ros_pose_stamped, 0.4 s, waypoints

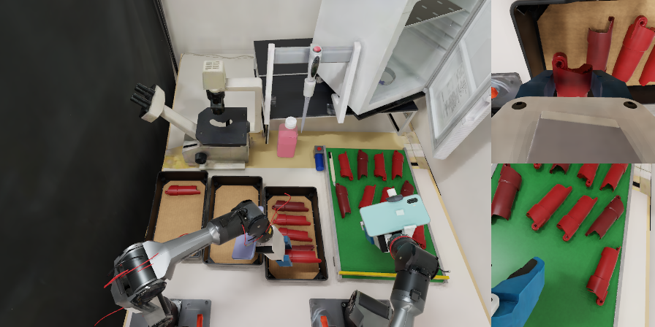R 214 -361 146, 61 -18 -77, 11 -94 31, 45. L 152 -84 104, 2 -32 -95, 100 -3 4, 36. Camera -117 25 1007, 56 2 -83, 1 -100 -2
right_pose: {position: {x: 0.2142, y: -0.3607, z: 0.1455}, orientation: {x: 0.936, y: 0.104, z: 0.310, w: 0.132}}
right_gripper: {position: 0.0448}
left_pose: {position: {x: 0.1520, y: -0.0837, z: 0.1044}, orientation: {x: 0.710, y: 0.685, z: -0.105, w: 0.126}}
left_gripper: {position: 0.0360}

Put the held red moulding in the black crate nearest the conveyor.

right_pose: {position: {x: 0.2162, y: -0.4066, z: 0.1367}, orientation: {x: 0.951, y: 0.014, z: 0.288, w: 0.107}}
right_gripper: {position: 0.0462}
left_pose: {position: {x: 0.1419, y: -0.0832, z: 0.0959}, orientation: {x: 0.703, y: 0.694, z: -0.105, w: 0.113}}
left_gripper: {position: 0.0293}
